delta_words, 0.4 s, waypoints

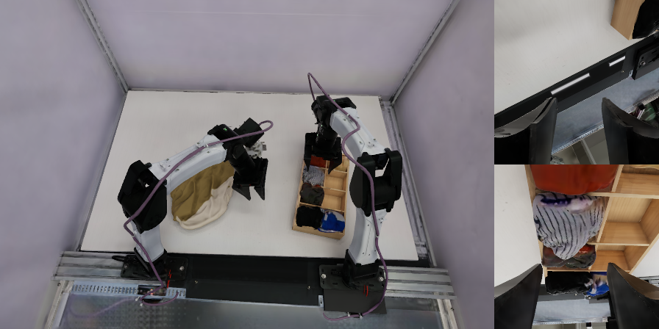R 240 859 485, 1 100 -5, 99 -2 -14, 62. L 29 829 380, 43 90 -11, 88 -44 -18, 40. Camera 973, 0 87 50, 100 0 0

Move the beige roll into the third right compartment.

R right 37 up 7 away 20 ccw 31 tipleft 1 L right 0 tipaway 0 close 1
